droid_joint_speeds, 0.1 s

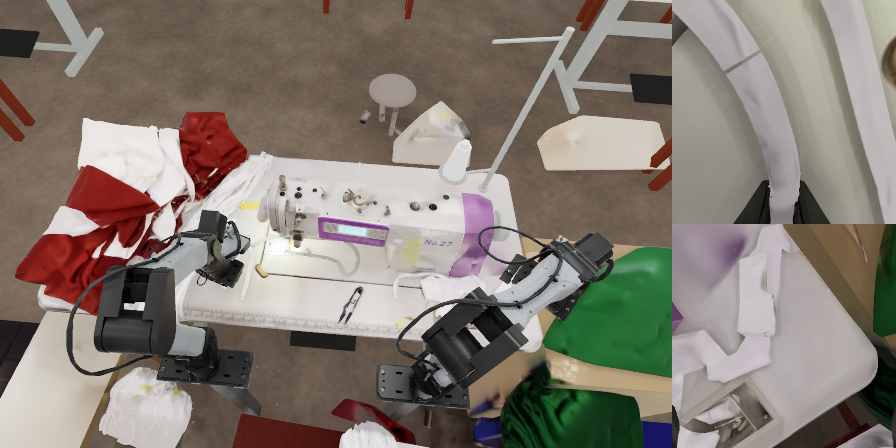R joints -52 78 64 -58 -6 -16, 195 -470 150, 27 -18 -95, -57 -82 -1, 98. L joints 1 78 33 -35 4 19, 224 245 14, 18 -6 -98, -31 -95 0, 11. Camera -190 -45 964, 54 3 -84, 8 -100 2

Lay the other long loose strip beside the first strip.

[0.00, 0.00, 0.00, 0.00, 0.00, 0.00, 0.00, -0.02, -0.02, -0.02, 0.00, -0.04, -0.04, 1.00]
